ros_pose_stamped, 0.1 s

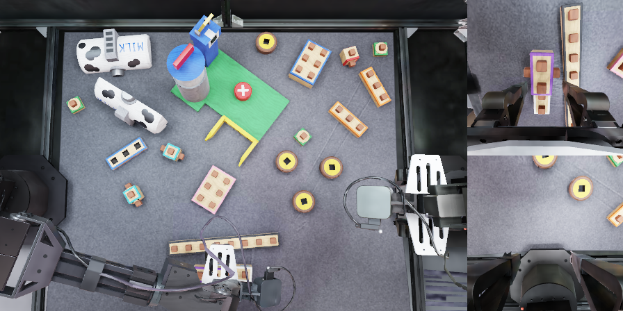R -5 -307 194, 0 0 -100, 100 -1 0, 54. L -156 25 56, 1 4 -100, 100 -3 0, 54. Camera 2 -9 844, 12 0 -99, 0 -100 0
right_pose: {position: {x: -0.0052, y: -0.3069, z: 0.1940}, orientation: {x: -0.712, y: -0.703, z: -0.001, w: 0.002}}
right_gripper: {position: 0.0540}
left_pose: {position: {x: -0.1558, y: 0.0252, z: 0.0559}, orientation: {x: -0.718, y: -0.696, z: -0.016, w: 0.012}}
left_gripper: {position: 0.0540}

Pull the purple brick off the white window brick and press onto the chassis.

right_pose: {position: {x: -0.0052, y: -0.3069, z: 0.1940}, orientation: {x: -0.712, y: -0.702, z: -0.001, w: 0.002}}
left_pose: {position: {x: -0.1599, y: 0.0247, z: 0.0635}, orientation: {x: -0.722, y: -0.692, z: -0.008, w: 0.005}}
